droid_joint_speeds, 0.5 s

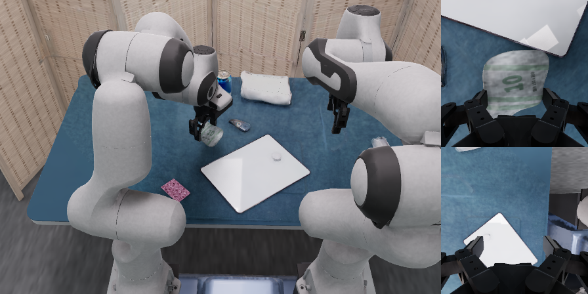R joints -1 -41 -1 -154 0 113 46, 332 -260 306, 2 0 -100, -100 4 -2, 85. L joints -12 18 -4 -129 3 147 64, 518 99 78, 0 0 -100, -80 60 0, 74. Camera -523 48 1098, 69 0 -73, 0 -100 0

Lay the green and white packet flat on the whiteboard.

[0.00, 0.00, 0.00, 0.00, 0.00, 0.00, 0.00, 0.00, -0.28, -0.04, -0.21, -0.13, 0.12, 0.07, -0.07, 0.60]
